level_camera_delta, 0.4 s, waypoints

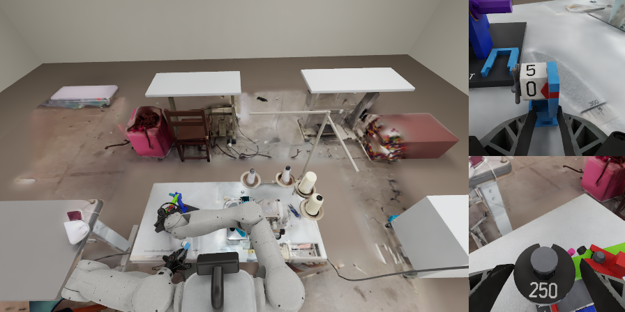R -408 999 447, -58 67 46, 62 -1 79, 66. L -311 1195 334, 31 50 81, 93 0 -36, 23. Camera 1216, -2 75 66, 100 2 0

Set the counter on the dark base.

R530474476500499498501 L477479513499500501486
